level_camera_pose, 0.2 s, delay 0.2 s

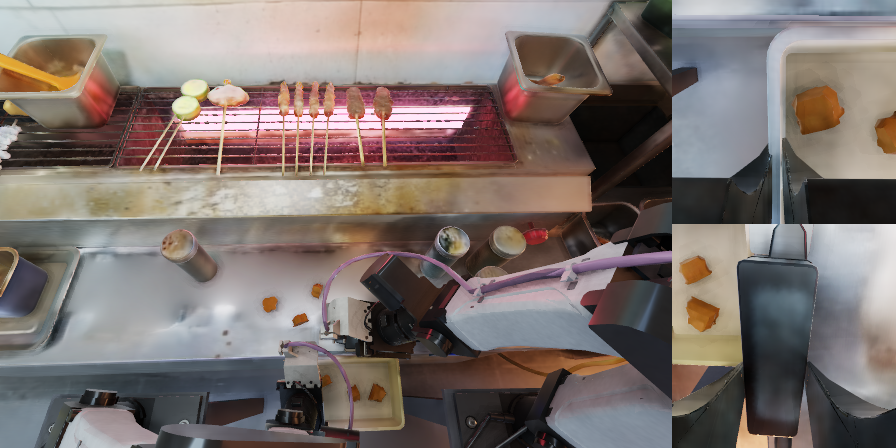R 90 624 87, -42 91 -4, -1 4 100, 38. L -41 730 -8, 9 84 54, 99 -12 2, 4. Camera 699, 1 88 47, 100 -1 0
R522656272458591496499504600038 L490682248509584554599488502004

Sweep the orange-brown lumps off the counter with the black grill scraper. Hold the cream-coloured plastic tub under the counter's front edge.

R508650285452587493487500599000 L490682248509584554599488502000
